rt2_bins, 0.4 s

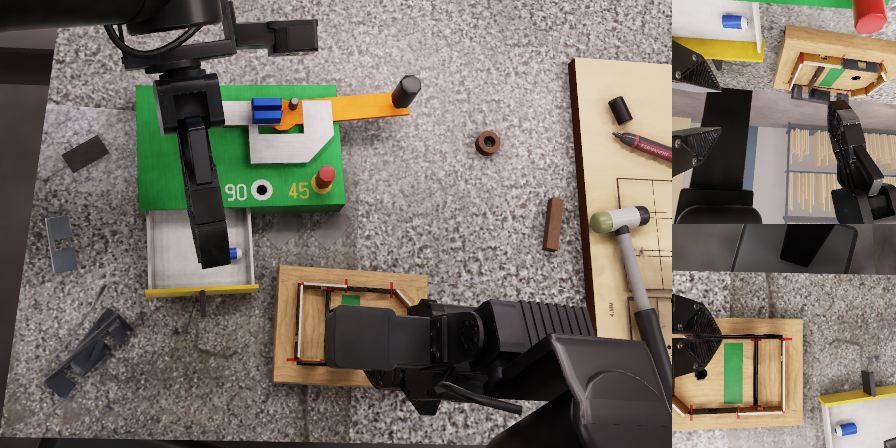R 257 -106 54, -6 20 -98, 96 27 0, 1. L 298 84 103, -81 -47 -34, -29 -17 94, 33. Camera 142 55 866, 28 -9 -96, 30 -94 18

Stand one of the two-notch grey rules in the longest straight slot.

0 127 130 125 128 128 128 255 128 128 128 128 128 128 172
